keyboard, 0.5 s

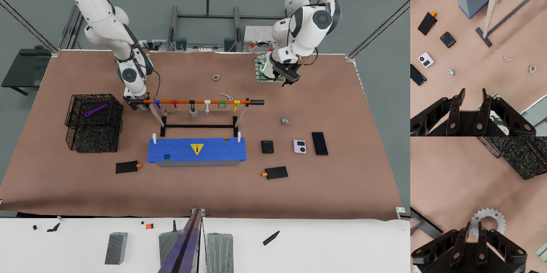R -380 1016 541, -5 100 2, -67 -5 74, 24. L 415 771 571, 0 100 0, -75 0 66, 48. Camera 1050, 0 95 31, 100 0 0

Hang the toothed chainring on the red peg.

R> x24
